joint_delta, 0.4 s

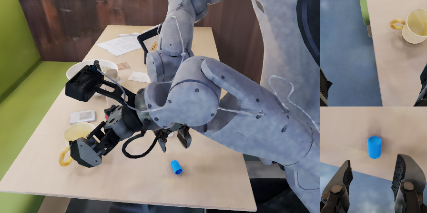R joints -15 -89 -9 -81 151 29 -72, 293 103 78, -5 9 -99, -90 -43 0, 54. L joints 88 -84 -93 -127 78 -8 -64, 462 236 240, 82 -14 -56, -18 -98 -1, 121. Camera 297 596 591, 5 -80 -60, -100 -6 0

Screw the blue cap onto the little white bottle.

R484481486529480499519501
